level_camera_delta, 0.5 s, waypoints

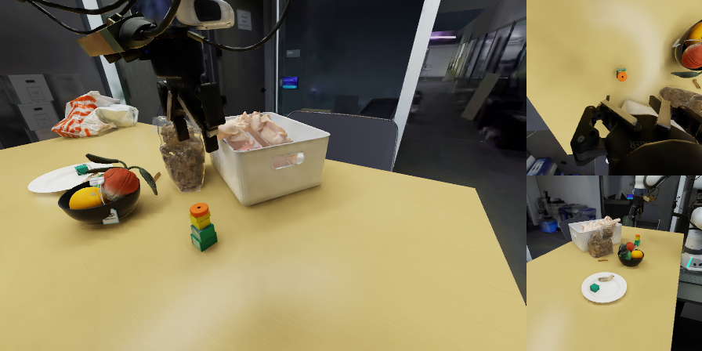R -119 127 367, 4 100 3, -73 1 68, 88. Camera 341, -1 46 89, 100 2 0

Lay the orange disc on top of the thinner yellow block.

R497504501498501502501
